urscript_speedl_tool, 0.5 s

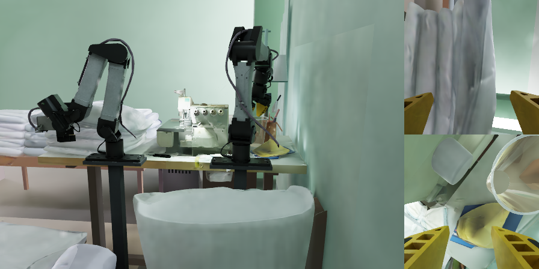R 217 215 1418, -14 96 23, 84 0 54, 50. L -537 232 1324, -27 14 95, -6 -99 13, 94. Camera 376, 0 21 98, 100 0 0

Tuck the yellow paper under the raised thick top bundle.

speedl(in_tool([-0.062, -0.034, 0.034, -0.17, 0.00, 0.71]), a=5) # right
rq_move(120) # right
speedl(in_tool([0.000, 0.000, 0.000, 0.00, 0.00, 0.00]), a=5) # left
rq_move(0) # left
